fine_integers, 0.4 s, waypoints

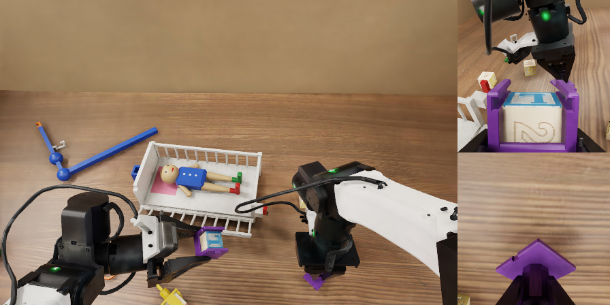R 216 -143 45, -22 1 -97, 3 -100 -2, 15. L 218 73 163, 24 -94 -23, -97 -22 -8, 42. Camera 7 -5 703, 60 6 -80, 5 -100 -4
21607,-14343,4531,-31070,-446,3535,1520,21838,7340,16251,15358,-13078,13060,4231

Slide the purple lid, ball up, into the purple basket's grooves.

23526,-11848,10671,-29550,371,1788,0,22445,7328,17866,14953,-13721,14050,3044
